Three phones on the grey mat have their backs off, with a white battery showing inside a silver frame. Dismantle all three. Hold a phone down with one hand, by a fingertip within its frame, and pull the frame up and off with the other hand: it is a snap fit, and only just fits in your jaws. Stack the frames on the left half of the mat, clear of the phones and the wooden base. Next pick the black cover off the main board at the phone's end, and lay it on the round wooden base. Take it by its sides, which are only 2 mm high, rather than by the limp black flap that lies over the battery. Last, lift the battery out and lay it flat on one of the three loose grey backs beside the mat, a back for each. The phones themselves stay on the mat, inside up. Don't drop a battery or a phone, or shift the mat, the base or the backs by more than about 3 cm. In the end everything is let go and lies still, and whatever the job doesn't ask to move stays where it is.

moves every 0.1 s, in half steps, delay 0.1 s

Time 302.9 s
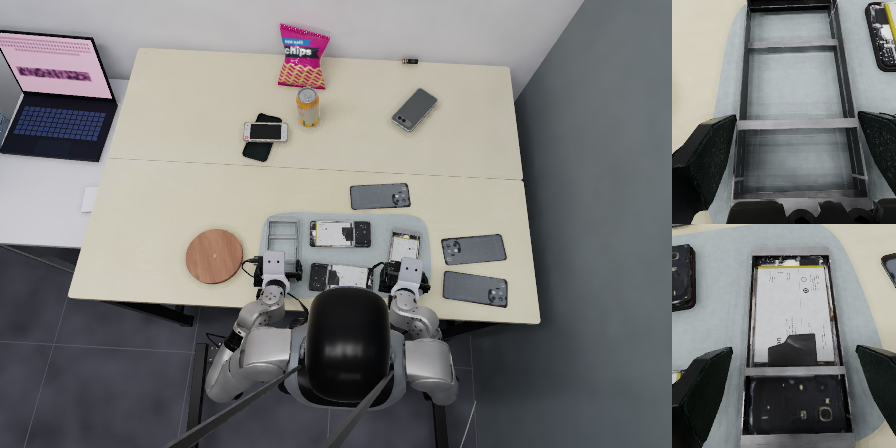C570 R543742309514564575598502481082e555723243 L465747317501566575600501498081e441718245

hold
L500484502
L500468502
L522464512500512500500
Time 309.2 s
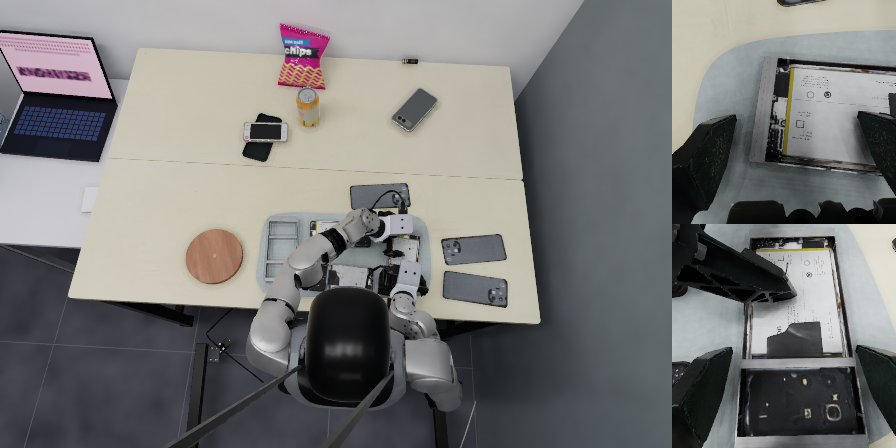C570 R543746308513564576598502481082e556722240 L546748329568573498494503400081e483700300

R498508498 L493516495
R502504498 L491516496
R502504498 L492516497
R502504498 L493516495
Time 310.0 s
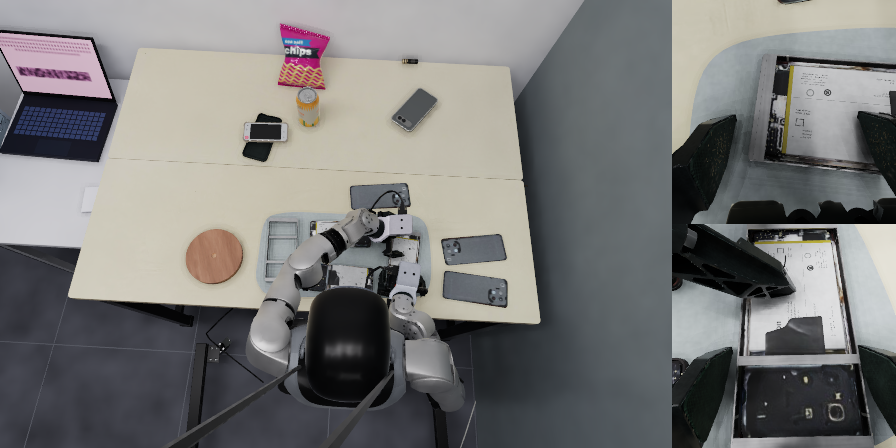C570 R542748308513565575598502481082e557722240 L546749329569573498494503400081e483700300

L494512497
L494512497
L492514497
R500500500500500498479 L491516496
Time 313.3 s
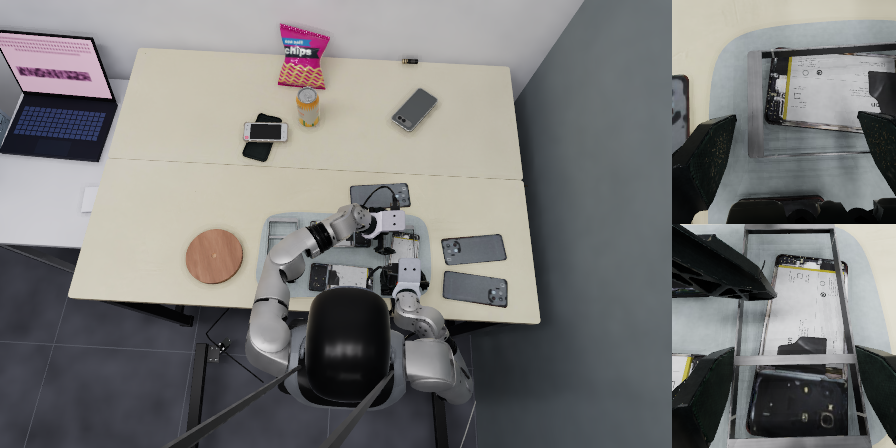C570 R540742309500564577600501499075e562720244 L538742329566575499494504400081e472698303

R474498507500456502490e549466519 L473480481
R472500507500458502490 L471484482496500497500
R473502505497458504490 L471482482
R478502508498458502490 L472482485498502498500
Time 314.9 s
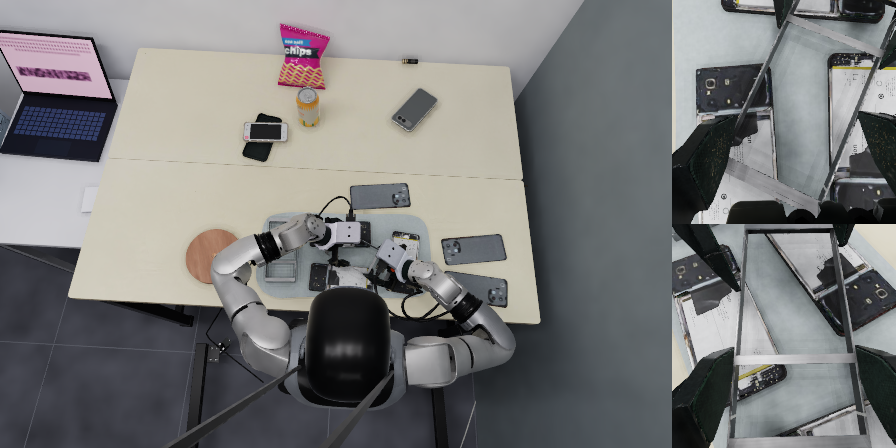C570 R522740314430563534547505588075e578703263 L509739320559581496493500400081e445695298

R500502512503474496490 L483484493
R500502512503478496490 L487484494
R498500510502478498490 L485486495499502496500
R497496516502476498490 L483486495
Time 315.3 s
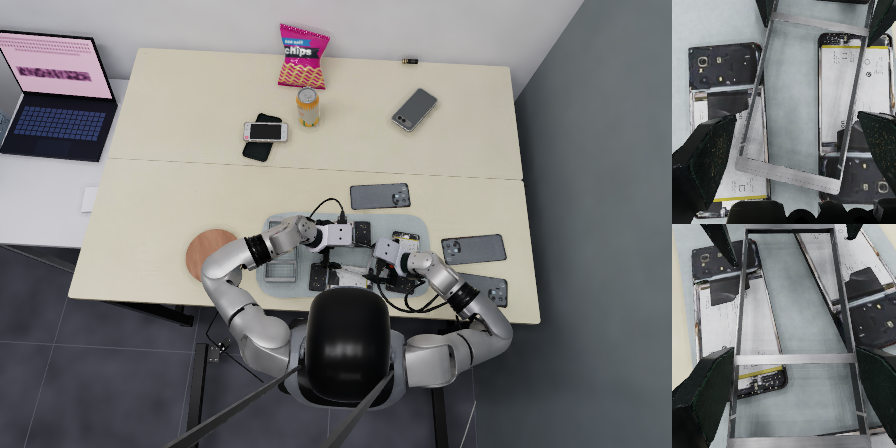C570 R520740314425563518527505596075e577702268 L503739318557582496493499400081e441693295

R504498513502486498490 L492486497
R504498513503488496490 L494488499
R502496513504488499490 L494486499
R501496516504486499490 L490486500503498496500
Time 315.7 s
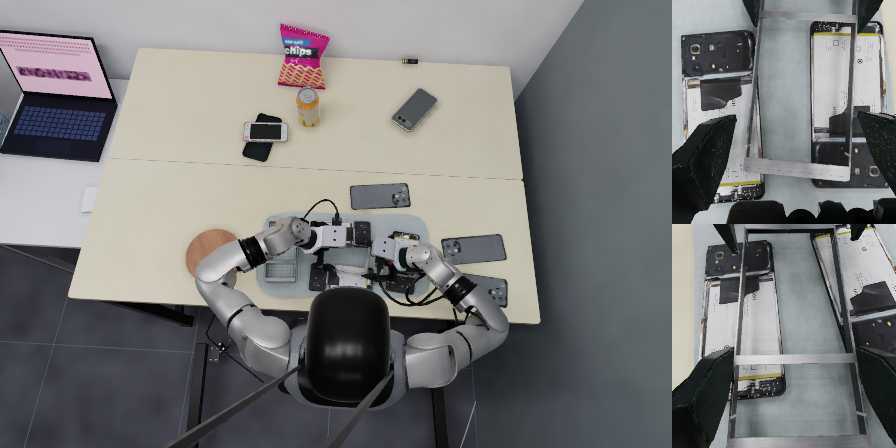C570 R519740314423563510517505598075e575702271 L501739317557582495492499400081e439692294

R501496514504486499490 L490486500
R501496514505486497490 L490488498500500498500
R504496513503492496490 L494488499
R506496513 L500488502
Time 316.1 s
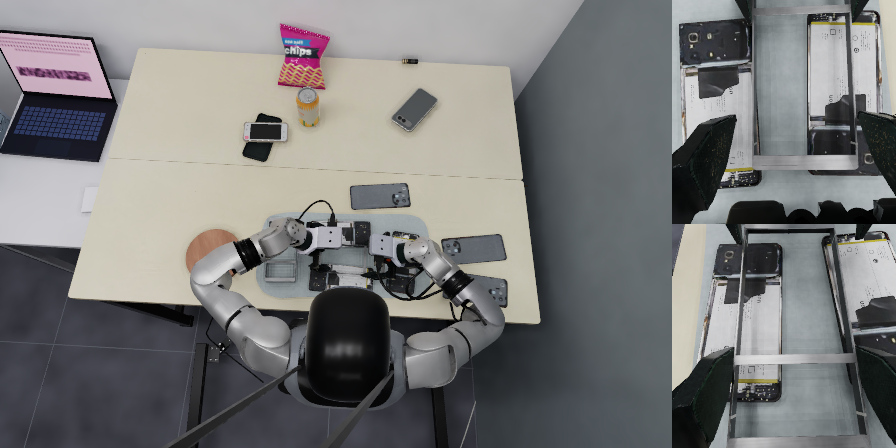C570 R517740315423563503508505600075e574702274 L498738316556583495493499400081e437692293

R508494514 L504488503e499508496
R508494514 L503488505e499508496
R508494514 L503490507
R506494511 L504488509505500495500
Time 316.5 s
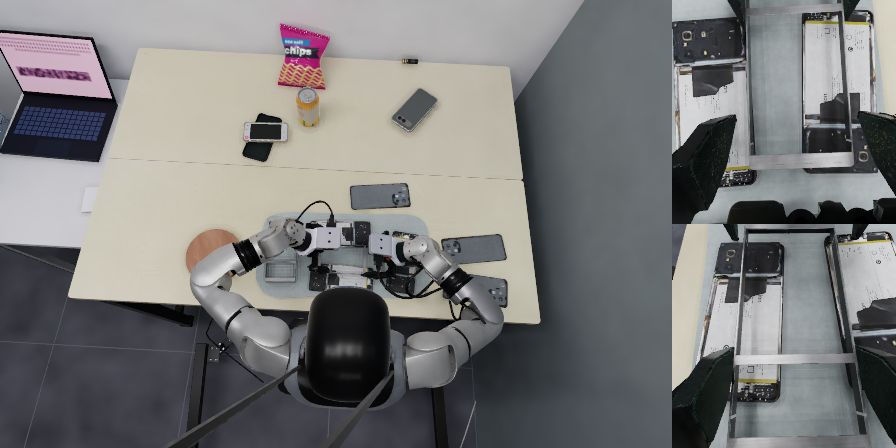C570 R517740315423564502507505600075e574702275 L498738316556582494493498400081e437692292

R504494511 L503492505
R505496507 L501494504
R504500503
hold
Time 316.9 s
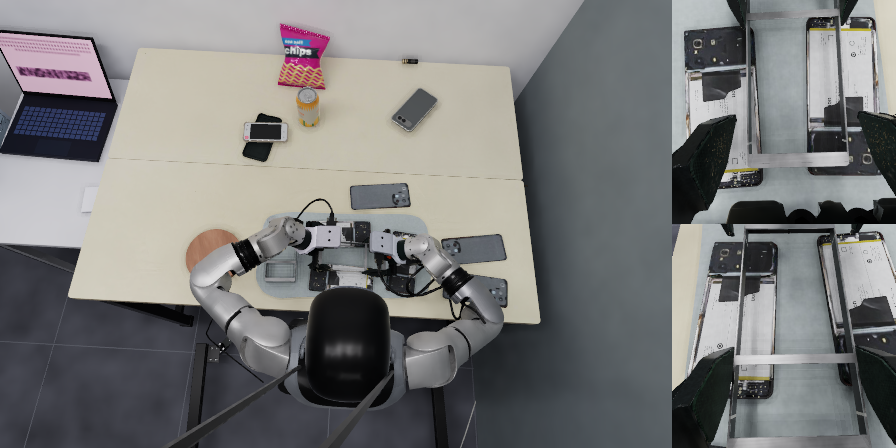C570 R518740316423564503508504600075e574702275 L499737316558581495492500400081e437692292

hold
hold
L500510500
L500516500
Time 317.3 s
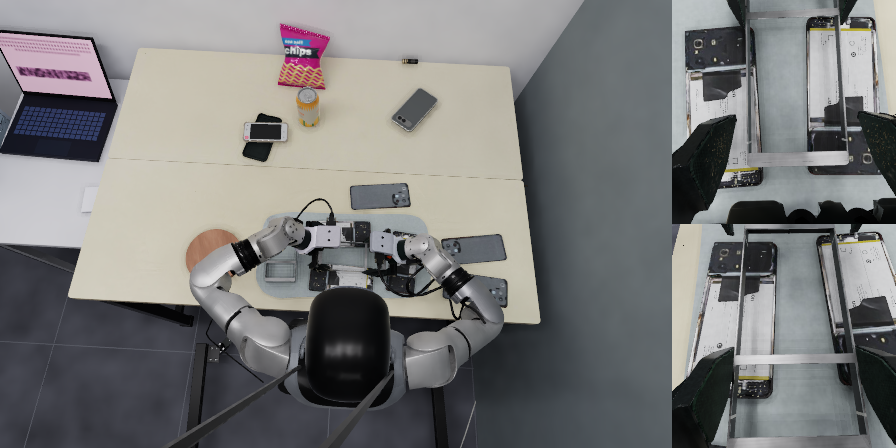C570 R518740316423564503507504600075e574702275 L498737316558581495492500400081e437693292

L500520502
L500520500
L500522498
L500522498
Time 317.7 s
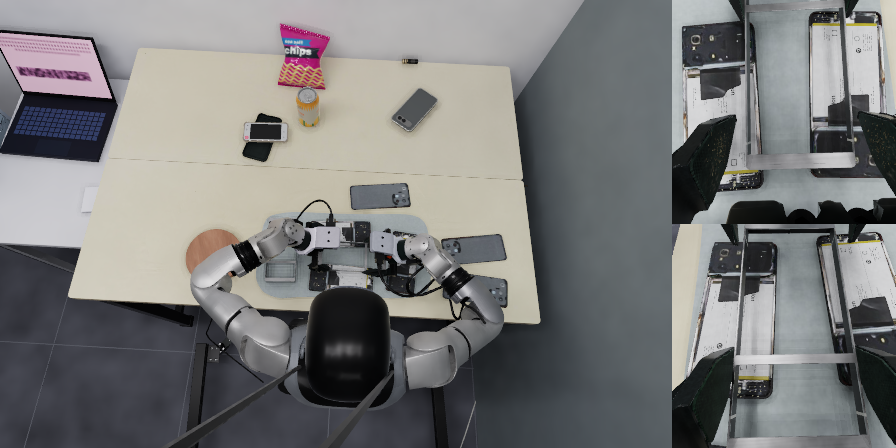C570 R518740316423564503507504600075e574702275 L498739317559581496493500400081e437694291

L500520498
L500514498
L500508498
L500506498
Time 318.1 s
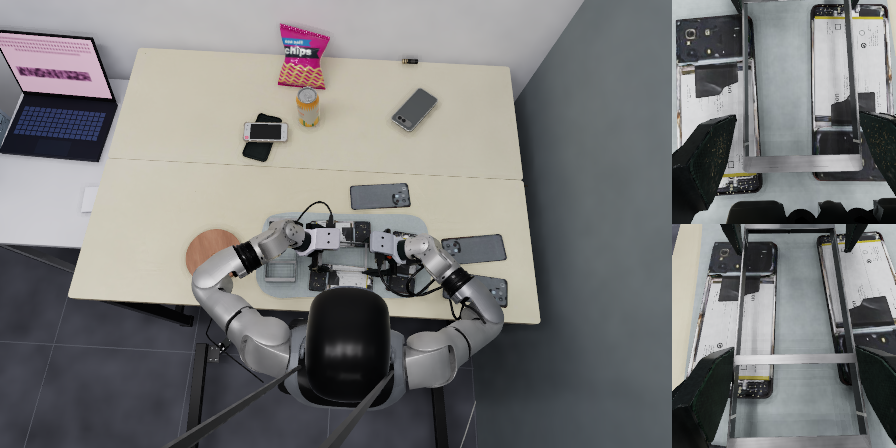C570 R518740316423564503507504600075e574702275 L498741317559581496493500400081e437695291

L501506496
L501506496
L500504498
hold
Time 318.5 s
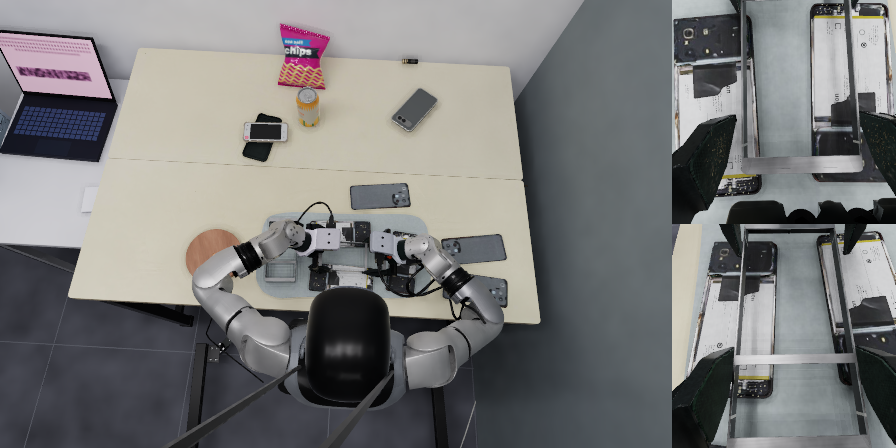C570 R518740316423564503507504600075e574702275 L499742316558581495492500400081e437695291

hold
hold
hold
L500500500500500502482
L500500500500500502482
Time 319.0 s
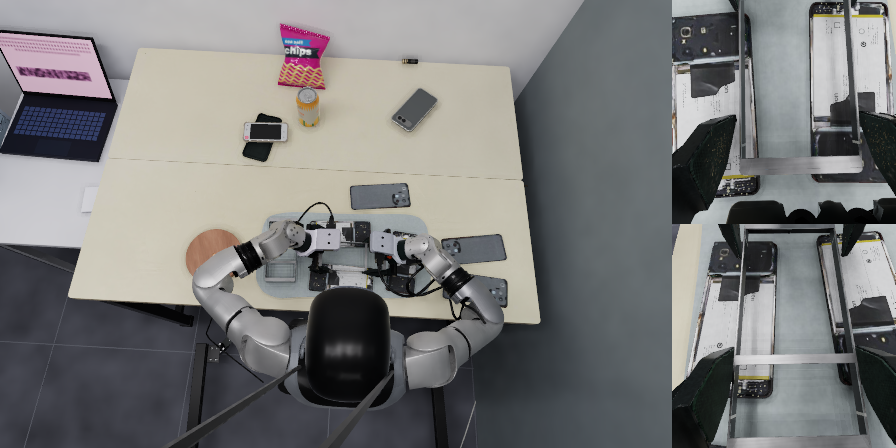C570 R518740316423564503508504600075e574702275 L499742316558581495492499400078e437695291

L500500500500500500488
L500500500500500500488
L500500500500500500488
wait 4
R500498500500498502514
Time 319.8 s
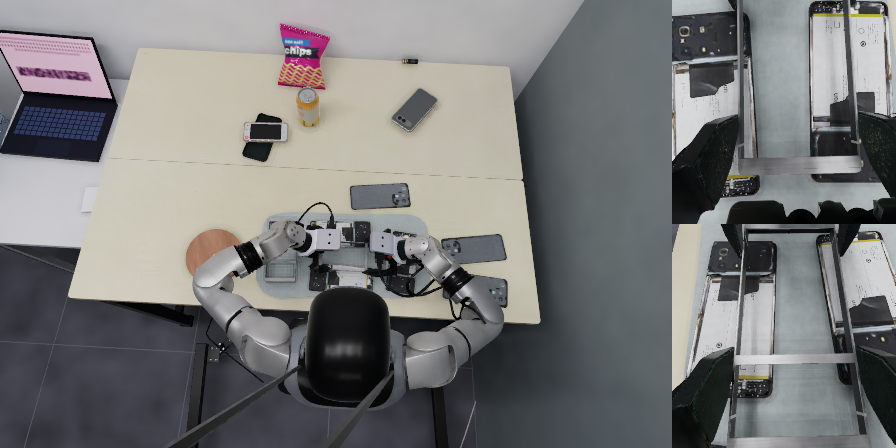C570 R518740316423564503508504600075e574702275 L499742316558581495492499400075e437695292

R500498500502498502507
R500500500500500500505
hold
hold
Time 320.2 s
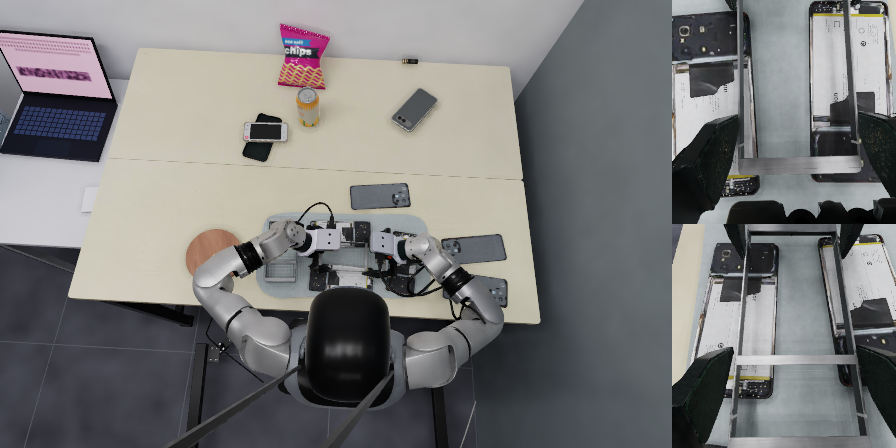C570 R518740316423564503507504600080e574702275 L498742316558581495492499400075e437695292

hold
R506486501
R512472500
R516462499 L490498498500486500490
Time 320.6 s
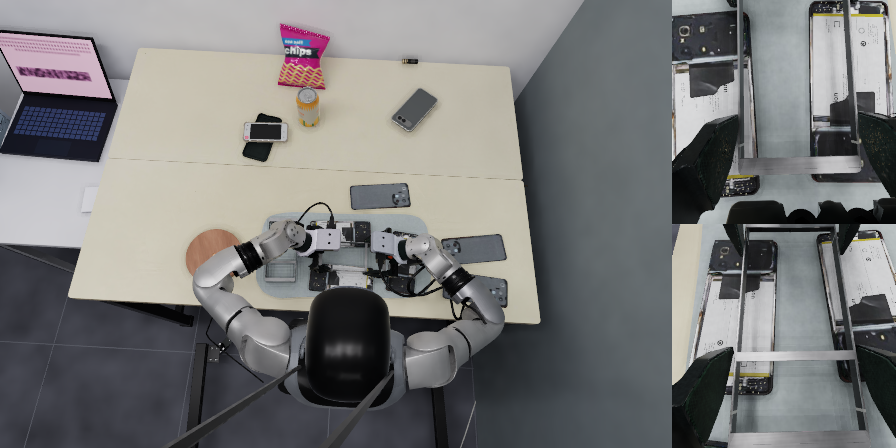C570 R519739317424565503508504600080e574701275 L498742316558582495492499400075e437695291

R515458497 L480498496500470500490
R517464495498508502500 L477494492498462498490
R518472493498518502500 L479490494501460496490
R516486489496532501500 L479488494500460498490
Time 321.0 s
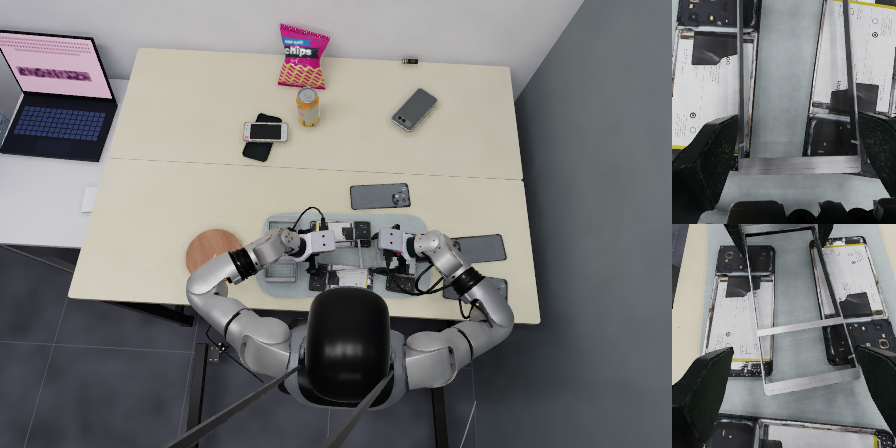C570 R524733316425566507512503599080e577697272 L494743316556582507513499401075e434695287

R515496486494538499500 L479488494500460498490
R513502486494542499500 L479488494500462498490
R512504488494542499500 L477490494500462498490
R514506488492542497500 L477490494500462498490
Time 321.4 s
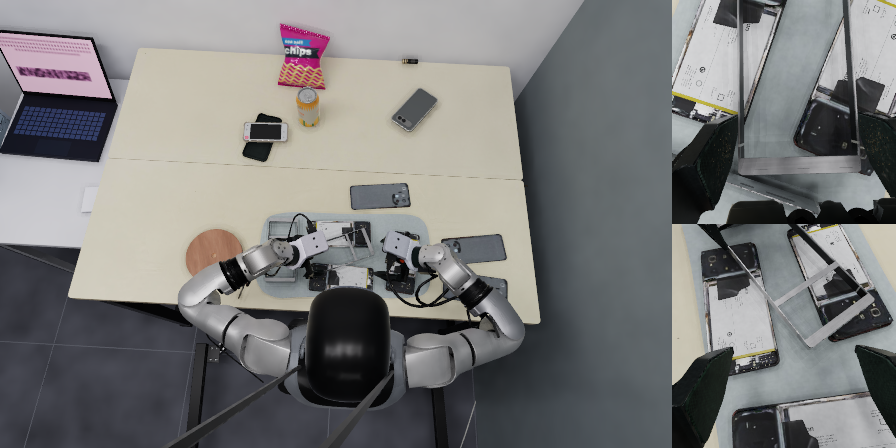C570 R527733314430567523536506593080e580696267 L489742315553582520537500407075e430696282

R514506488492542497500 L475492493500460498490
R517508487492544497500 L475492493500460498490
R517510485492544497500 L475490493500460498490
R515510486494542497500 L475490493500460498490e492514468
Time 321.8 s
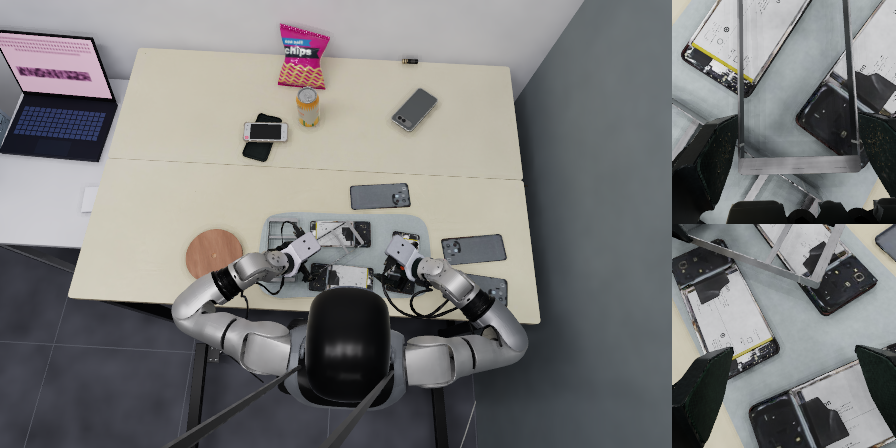C570 R530734312440570539560507580080e581698262 L485742315546582533559500419075e428698276

R515510484492542497500 L475490491500460498490e494514468
R515510483492542497500 L475492493500462498490
R515512483491542496500 L475490493502462498490
R516512481491542496500 L475492493502460498490
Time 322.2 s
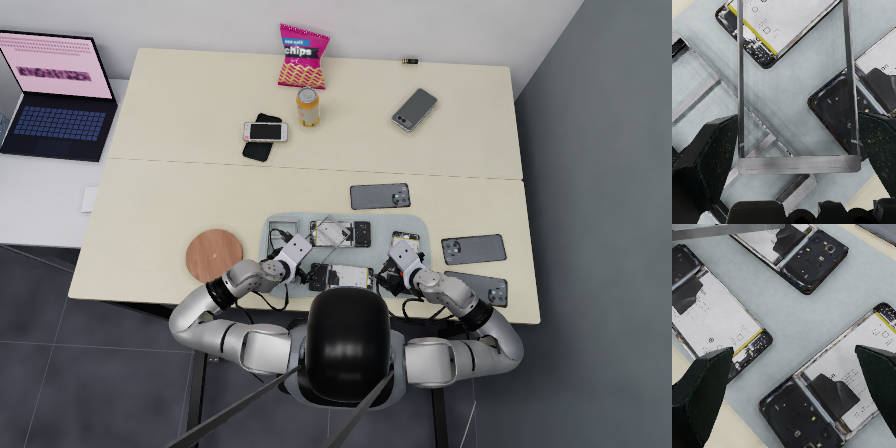C570 R532736310454572551579507561080e580702259 L479741314536582544576501436075e427699271

R514514480491542496500 L475492491500460498490
R516516479491542496500e483532483 L475492493500460498490
R514516478490542498500 L473494491498460498490
R517516477490542498500 L473496491498460498490
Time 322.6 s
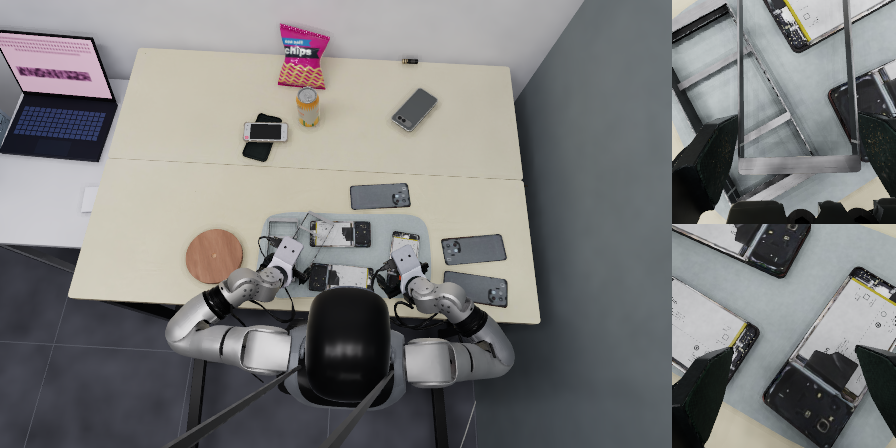C570 R535737308469575559591506541080e577706257 L475741314526582551589501454075e426700267

R516514479491542496500 L474496489498460498490
R511516476490540498500 L473496491500460498490
R509518473490540498500 L476498489500460498490
R511520474490538498500 L476502489500462498490
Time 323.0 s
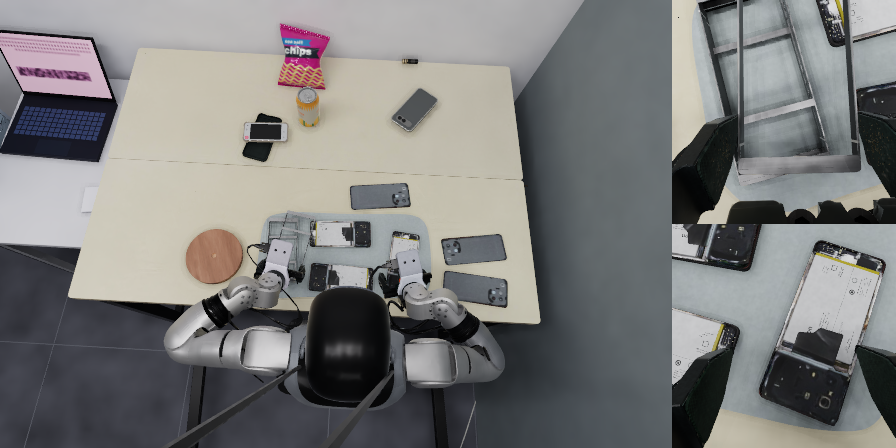C570 R539738306489577563599504512080e574711254 L469740313510582557598501480075e426701263

R509518475490534498500 L480506488498466498490
R506514479490526498500 L483508491498474500490
R504512480492520499500e498502500 L491510494500486500490
R501512482492518501500e500500500 L496516491
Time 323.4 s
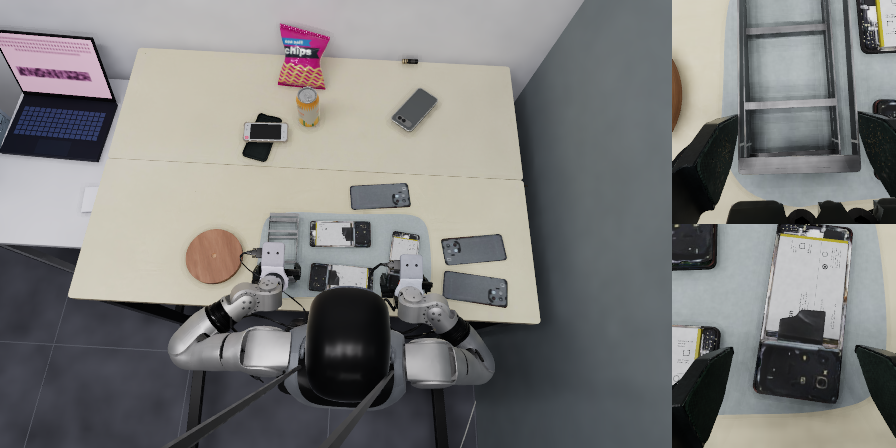C570 R541740304503579562600502493080e571714253 L465741313501581558600500497075e427704261

R499512484494518501500 L498522489
R499512484494518501500 L499522492
R501510486494512499500 L501520494
R500510488494506499500 L501514492
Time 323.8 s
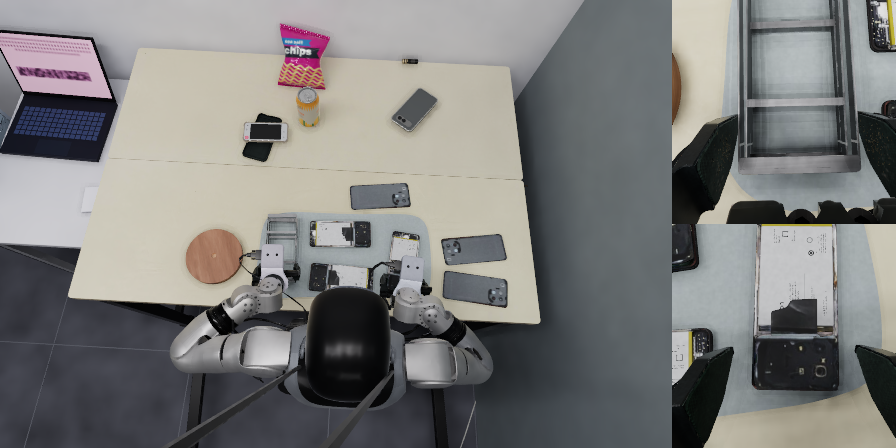C570 R542740303509580559598502482080e571715254 L465743313501581559600501498075e427705259

R496508489e504496501 L500510490
R494508491e506496501 L502506490
R494508491 L502506490
R494508491 L501506492
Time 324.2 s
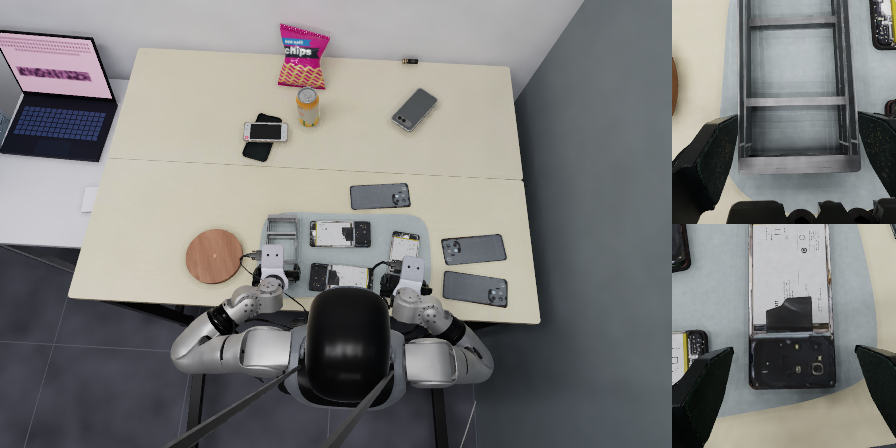C570 R542741302510580559598502481080e571715254 L465744313501581558600500498075e427705259

R497506493 L501506492
R499504496 L501502496
hold
hold
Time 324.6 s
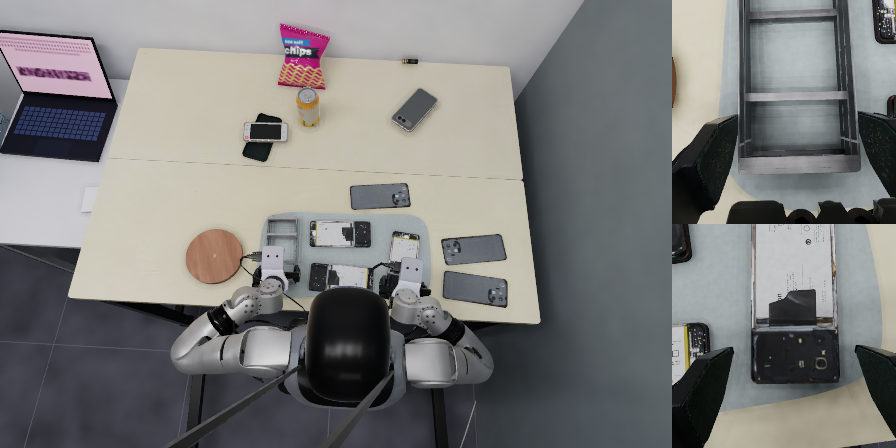C570 R541741301510581558598502481080e571715254 L465744312501582558600501498075e427705259

hold
hold
L500500498498500500514
L500500498500500500507
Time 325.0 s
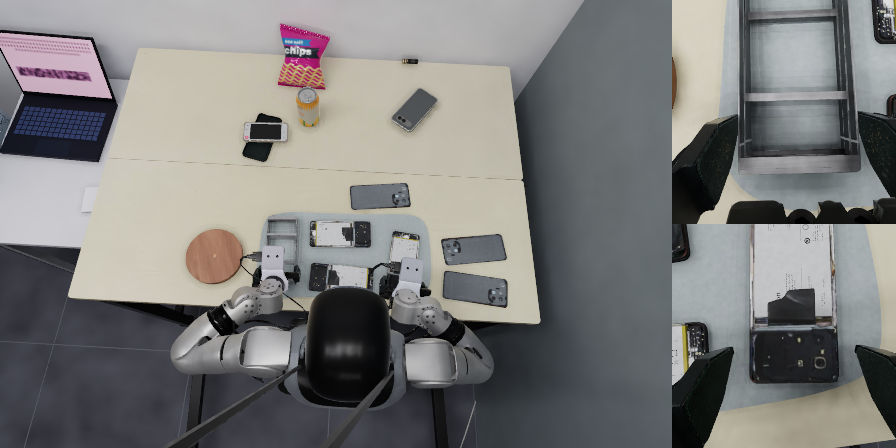C570 R541741301510581558598502481080e571714254 L465744312501582558600501498076e427705259

L502500500500500500505
hold
hold
hold
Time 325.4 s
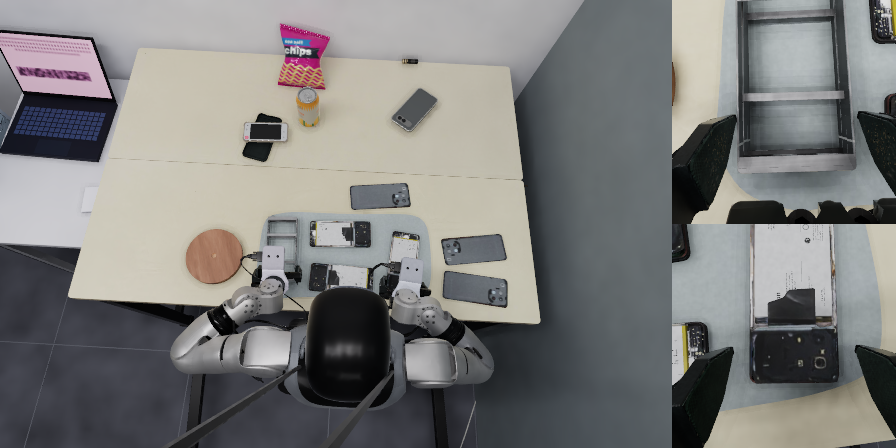C570 R541741301510581558598502481080e571714254 L465744312501582558600501497080e427705259

L500486500
L500472500
L515464507500512498500
L530466516500522498500
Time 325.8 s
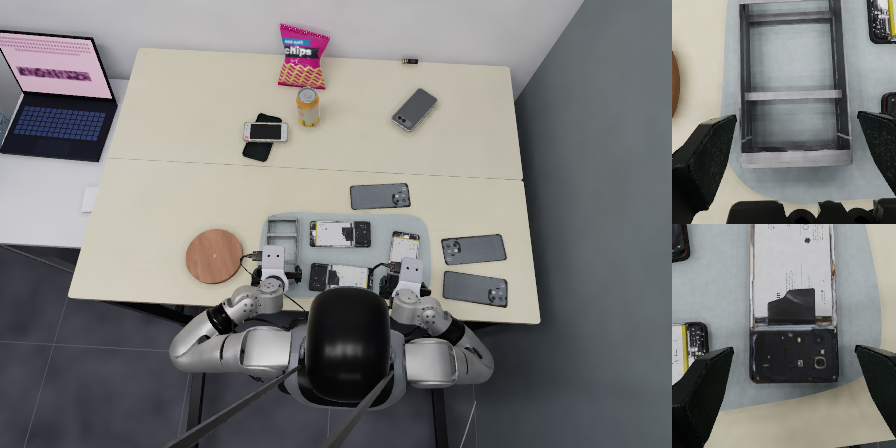C570 R541741301510581557598502481080e571714254 L466741312502582557600501495080e427704262

L541480520500534500500
L547494519498540500500
L546506517496542501500
L548508517496542501500
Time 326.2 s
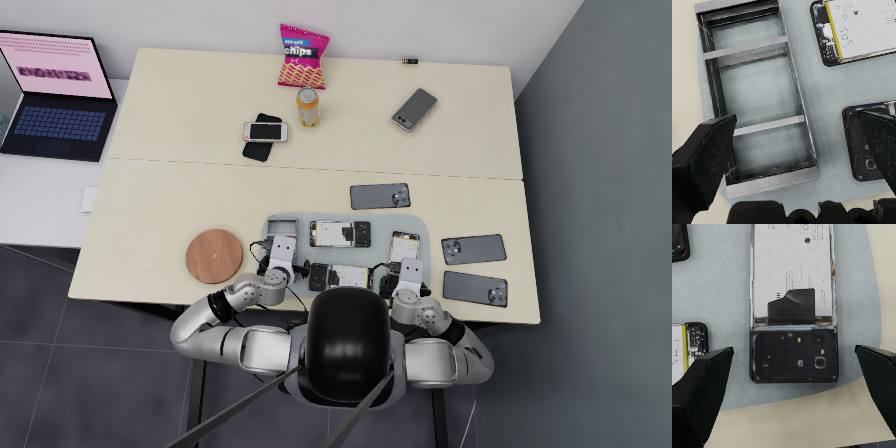C570 R541741301510581557598502481080e571714254 L474737316516580557596501473080e428702269

L548508517494542501500
L545508519495542503500e517492550
L545510521497542504500
L545512522497542504500
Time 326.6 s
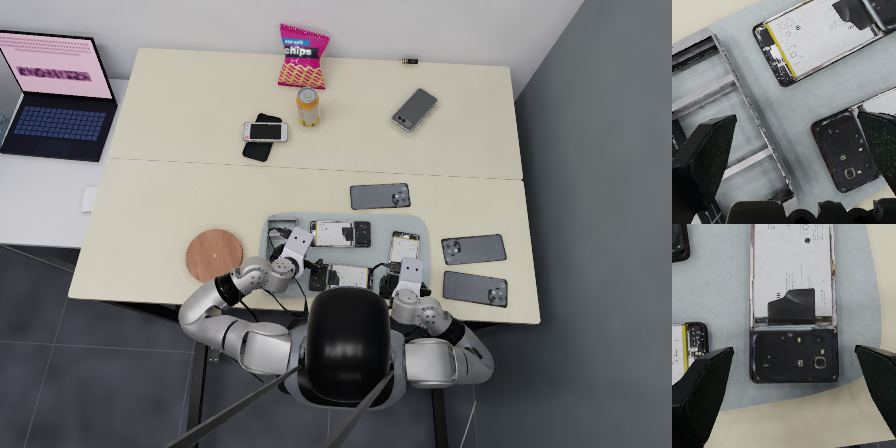C570 R541741301510581557598502481080e571714254 L483737319529581551587500450080e431702277

L545514522498542502500
L540514526499540504500
L540512528501540504500
L539512530501540504500
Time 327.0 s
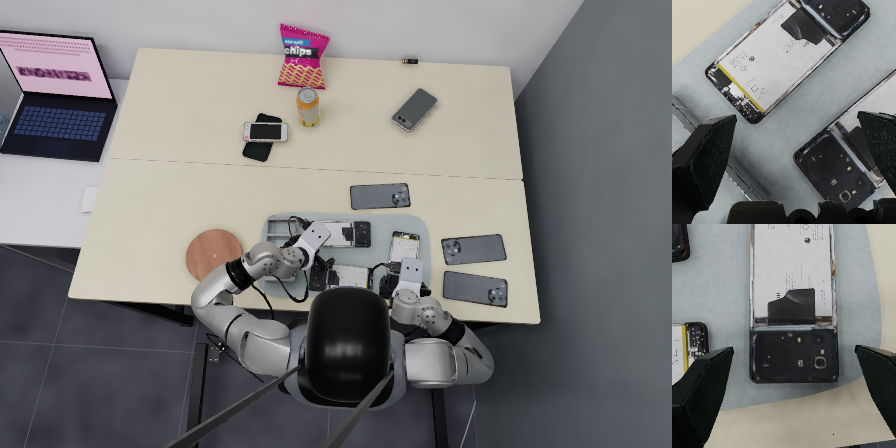C570 R541741301510581558598502481080e571714254 L494740322543582538568499426080e436702286

L539512532502540502500
L539512532502540502500
L543510532504540503500
L547508533504540501500
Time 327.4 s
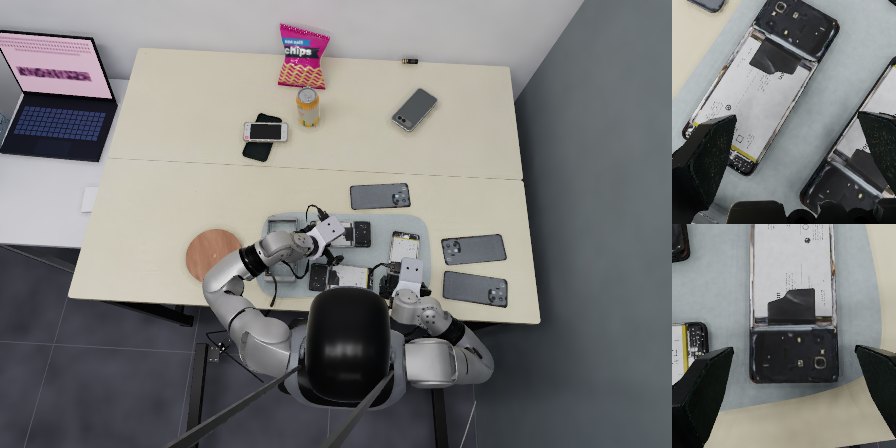C570 R541741301510581558598502481080e571714254 L502742325551582525546498411080e442700293

L547508533504540501500
L542510534504540501500
L541506532504538501500
L535504531504532501500
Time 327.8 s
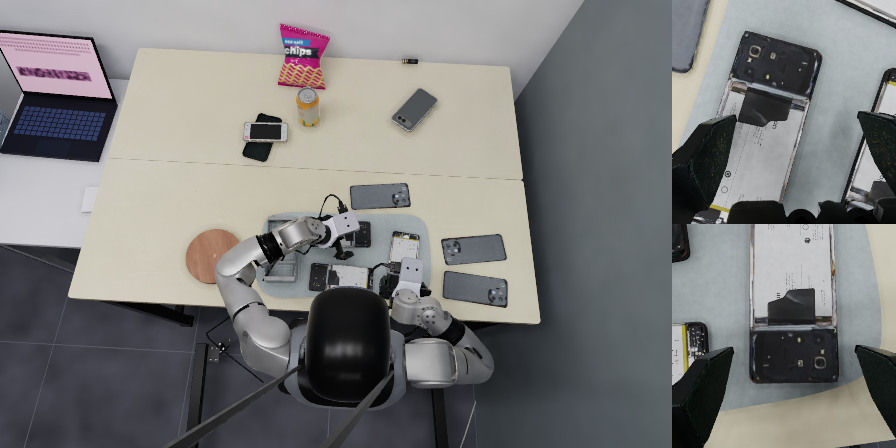C570 R541741301510581558598502481080e571714254 L511744328556582511522497403080e449697299

L529500528504528501500
L516496525506516501500
L512494523506512499500
L515492519504512499500
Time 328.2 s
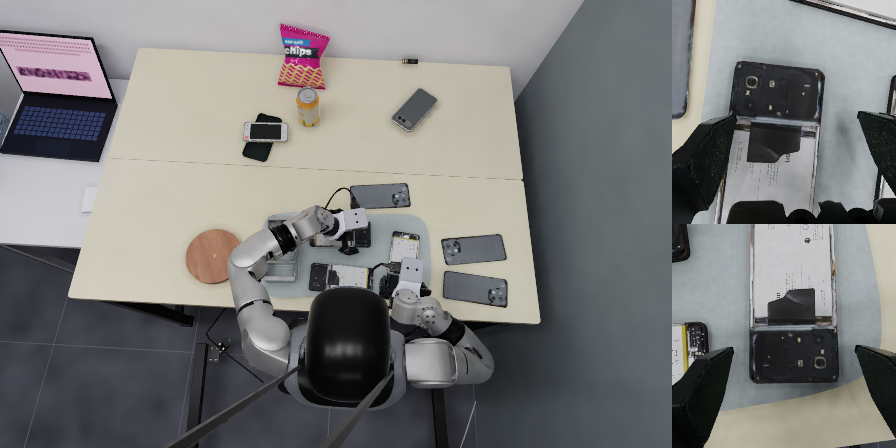C570 R541741301510581558598502481080e571714254 L514746330557582503510497401080e455696302

L518490522505514497500
L516490521506512499500
L516490521506512499500
L518488522506512499500
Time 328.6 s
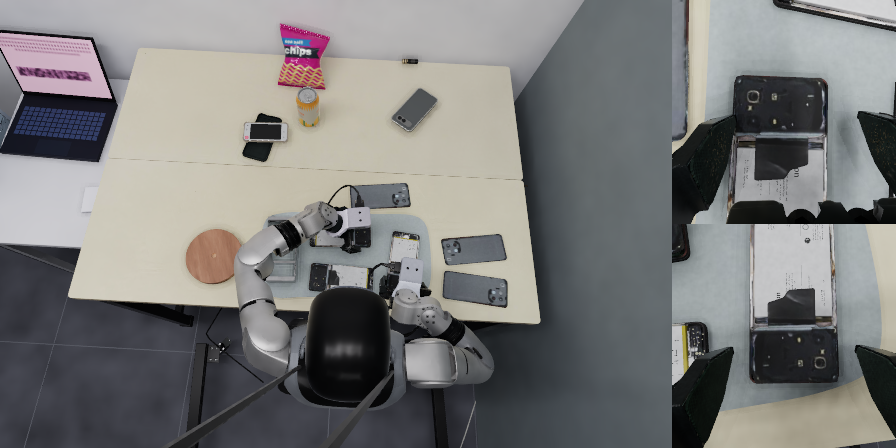C570 R541741301510581558598502481080e571714254 L517746331557582498501497400080e458696303

L512488521506508499500
L505488517506504499500
L503488515
L506486513
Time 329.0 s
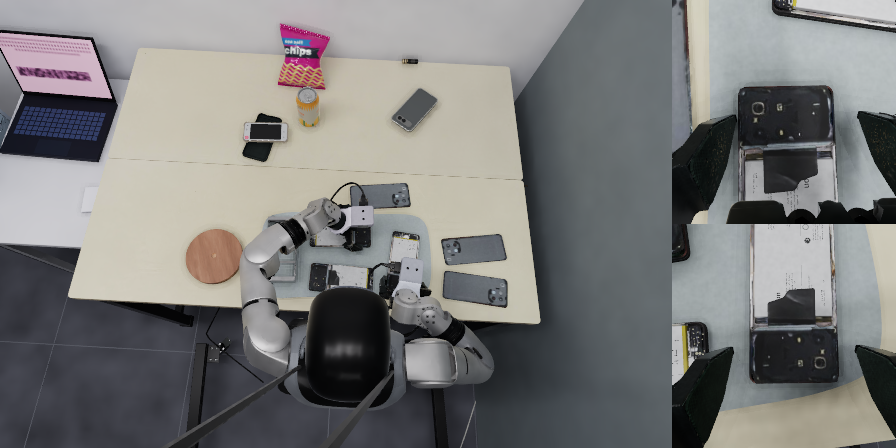C570 R541741301510581558598502481080e571714254 L518747332557582496498497400080e461696303

L504486513
L504484511
L504488509
L503492507
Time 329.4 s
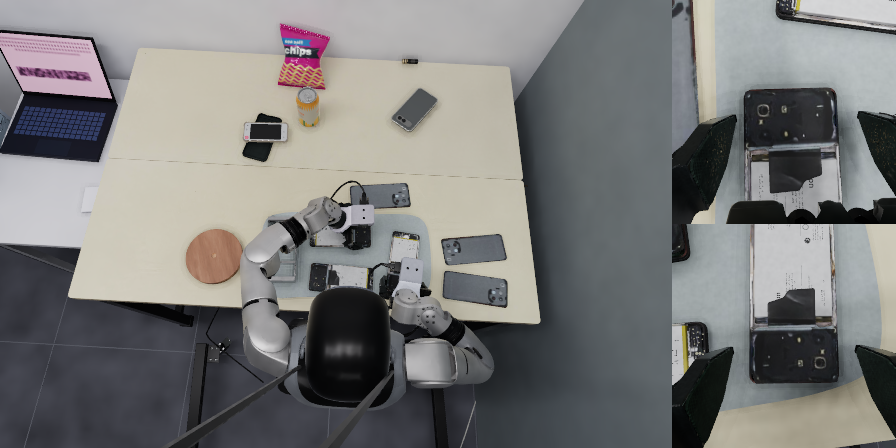C570 R541741301510581558598502481080e571714254 L518746333557582498497499400080e461695304

L501496504
L502496502
hold
hold
hold
